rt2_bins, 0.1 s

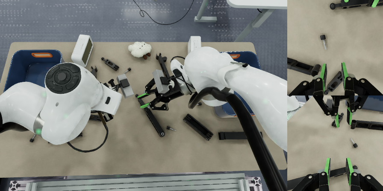R 504 -19 64, -20 83 -53, 97 25 1, 37. L 485 121 66, 13 -8 -99, -89 -45 -8, 34. Camera 300 3 717, 33 -4 -94, -2 -100 3

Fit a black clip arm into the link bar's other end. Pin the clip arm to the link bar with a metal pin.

0 136 142 125 126 128 146 152 129 132 128 124 119 151 156
